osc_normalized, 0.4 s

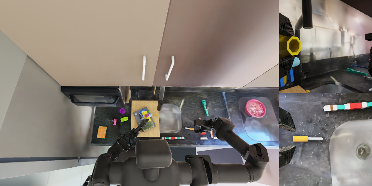R 294 -432 47, 3 25 -97, 99 -13 0, 32. L 329 -16 211, 70 -71 1, 2 0 -100, 40. Camera 77 58 1347, 39 -1 -92, 0 -100 1

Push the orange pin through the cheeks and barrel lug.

[0.005, 0.044, -0.163, 0.001, 0.000, -0.001, 0.32, 0.000, 0.000, 0.000, 0.000, 0.000, 0.000, 1.00]
